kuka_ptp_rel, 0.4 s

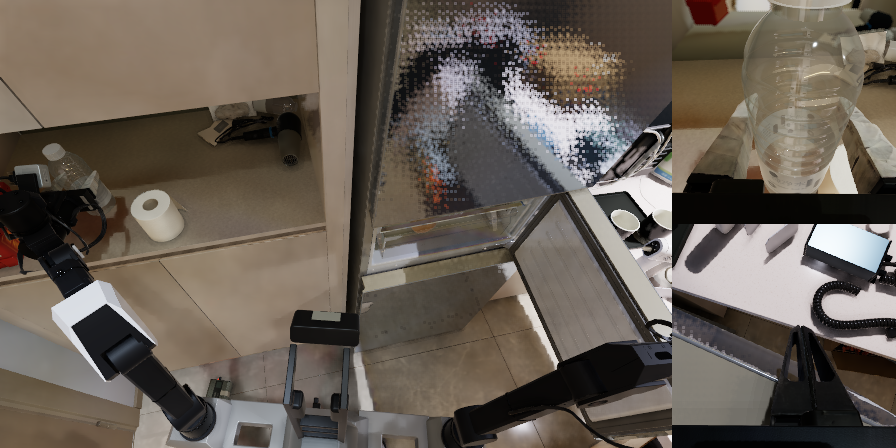R joints -80 109 -105 41 21 -12, 152 -756 310, 39 -59 -70, -83 -55 0, 0. L joints 50 92 -89 -3 -38 -2, 382 551 485, 98 18 -11, 18 -98 0, 61. Camera -94 -30 1048, 57 4 -82, 6 -100 -1

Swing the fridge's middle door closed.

R: PTP_REL {A1 -0.53, A2 -8.69, A3 10.62, A4 1.52, A5 3.36, A6 -5.71}
L: PTP_REL {A1 -6.71, A2 -2.41, A3 -3.92, A4 6.12, A5 2.76, A6 0.35}
L: GRIP(21.3)
